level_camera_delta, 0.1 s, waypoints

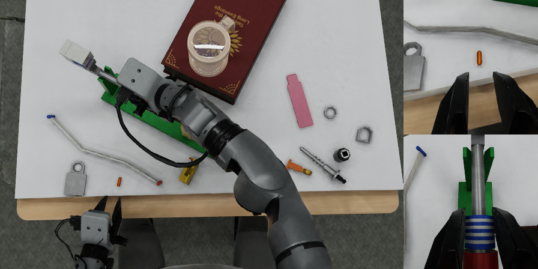R -127 835 241, -64 69 34, 47 0 89, 25. L -180 923 33, 15 49 86, 98 0 -18, 22. Camera 952, 0 98 18, 100 0 0

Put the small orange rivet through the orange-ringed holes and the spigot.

R500500500501499499475 L500500499499500500501
